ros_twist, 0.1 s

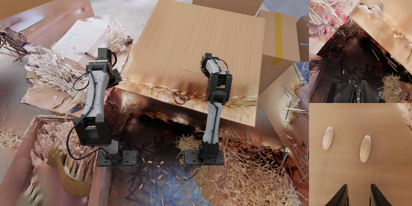R 467 -398 524, -6 -66 -75, -97 23 -13, 25. L 339 242 718, 37 1 -93, 39 -91 14, 8. Camera -177 44 1455, 47 -1 -88, -1 -100 1

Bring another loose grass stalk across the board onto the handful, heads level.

right_twist: {linear: {x: -0.007, y: 0.002, z: -0.022}, angular: {x: 0.02, y: 0.06, z: 0.00}}
right_gripper: {position: 0.024}
left_twist: {linear: {x: 0.000, y: 0.000, z: 0.000}, angular: {x: 0.00, y: 0.00, z: 0.00}}
left_gripper: {position: 0.009}
